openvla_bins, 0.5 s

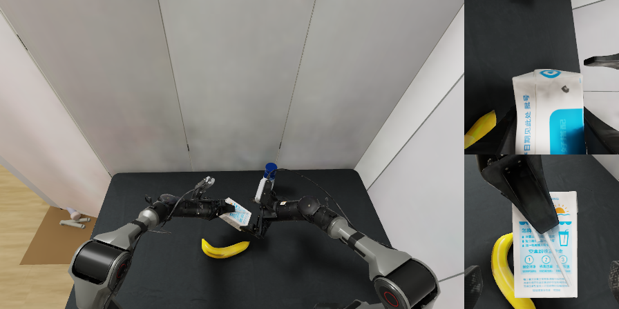R 55 200 801, -74 22 64, 33 -71 62, 100. L -14 195 834, 84 17 52, 53 -43 -73, 40. Camera 948, 1 -64 -76

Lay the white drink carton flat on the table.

117 131 137 128 128 128 255 128 128 128 127 129 128 0
